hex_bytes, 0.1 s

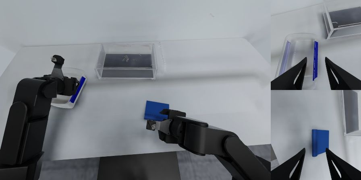R 102 437 112, -31 84 44, 16 -41 90, 57. L -279 402 269, 2 77 64, 99 8 -13, 52. Base. Camera 512, 0 86 50, 100 0 0

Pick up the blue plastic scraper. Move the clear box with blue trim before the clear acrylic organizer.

8008008008008008006B07FE8048018008008007D183A80A800
